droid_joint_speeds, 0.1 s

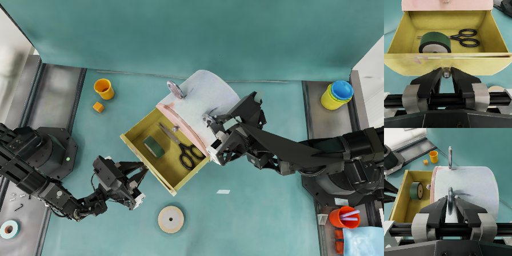R joints 14 -13 29 -61 52 85, 50 -67 272, 56 63 -54, 74 -67 0, 9. L joints -38 4 44 72 65 -134, -40 125 132, 64 -59 -50, -67 -74 1, 15. Camera -202 -29 873, 37 2 -93, 6 -100 0

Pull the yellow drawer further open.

[0.00, 0.00, 0.00, 0.00, 0.00, 0.00, 1.00, 0.00, 0.02, -0.03, -0.06, 0.04, 0.03, 0.40]
